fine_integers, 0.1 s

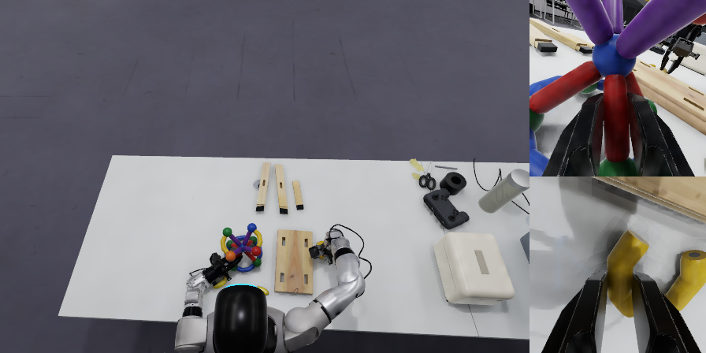R 287 -280 19, 1 0 -100, 97 22 1, 16. L 279 44 52, 57 -82 0, -78 -54 33, 17. Camera -103 -45 1184, 54 -1 -84, -1 -100 0
28665,-28024,1874,19540,24504,70,1593,27926,4384,5248,16760,-5488,14074,1693

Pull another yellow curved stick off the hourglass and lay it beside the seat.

28402,-28092,1706,19663,24475,-8,0,27900,4392,5247,16775,-5483,14077,0
